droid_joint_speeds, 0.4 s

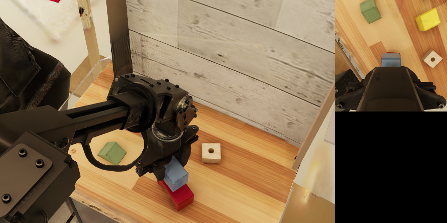R joints -7 4 38 1 49 -70, 250 -32 73, -1 0 -100, 88 -48 -1, 27. Camera -12 -155 636, 51 24 -83, 43 -90 0

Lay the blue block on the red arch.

[-0.02, 0.02, 0.05, -0.02, -0.10, -0.02, 0.67]
